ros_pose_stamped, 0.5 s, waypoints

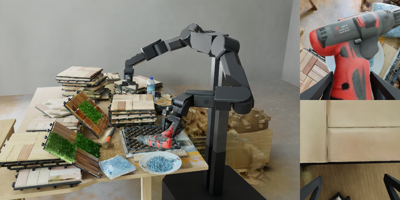R 377 -458 116, 15 40 -90, 95 -30 3, 99. L 417 396 187, 50 23 -83, 42 -91 1, 57. Camera 984 1687 878, -32 -88 -34, -94 34 0
right_pose: {position: {x: 0.3772, y: -0.4578, z: 0.1156}, orientation: {x: -0.784, y: -0.581, z: -0.183, w: 0.118}}
right_gripper: {position: 0.0994}
left_pose: {position: {x: 0.4168, y: 0.3958, z: 0.1867}, orientation: {x: -0.935, y: -0.207, z: -0.283, w: 0.060}}
left_gripper: {position: 0.0573}

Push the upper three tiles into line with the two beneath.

right_pose: {position: {x: 0.3761, y: -0.4378, z: 0.0678}, orientation: {x: -0.790, y: -0.574, z: -0.175, w: 0.129}}
right_gripper: {position: 0.1000}
left_pose: {position: {x: 0.4167, y: 0.3957, z: 0.1865}, orientation: {x: -0.934, y: -0.208, z: -0.283, w: 0.059}}
left_gripper: {position: 0.0163}
